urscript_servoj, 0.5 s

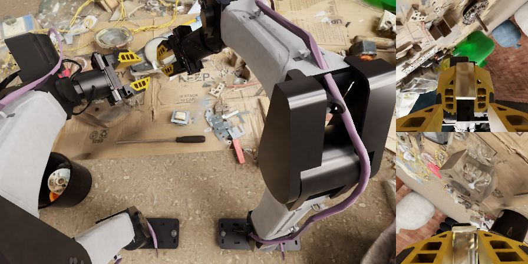R joints 16 107 91 -47 -48 79, 383 84 192, 9 80 -60, -75 -34 -57, 20. L joints 23 79 53 -24 65 -97, 343 130 213, 60 -73 -32, 74 36 57, 38. Camera 38 -9 573, 39 2 -92, 1 -100 -2
servoj([0.2771, 1.8652, 1.5826, -0.8223, -0.8390, 1.3725]) # right
rq_move(201) # right
servoj([0.3978, 1.3770, 0.9270, -0.4104, 1.1407, -1.6859]) # left
rq_move(152) # left

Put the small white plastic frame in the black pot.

rq_move(217) # right
servoj([0.3658, 1.3709, 0.9105, -0.3495, 1.1179, -1.7376]) # left
rq_move(154) # left
